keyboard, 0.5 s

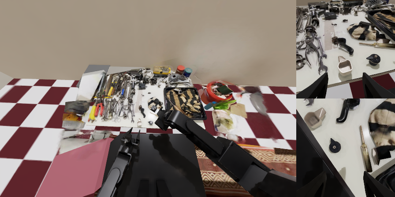R 67 529 147, -33 92 23, 58 0 81, 53. L -84 556 88, 26 33 91, 96 -1 -27, 49. Base. Camera 636, -1 87 50, 100 1 0

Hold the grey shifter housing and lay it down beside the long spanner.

R> a1 r5 w2 L> a1 r2 s4 z2
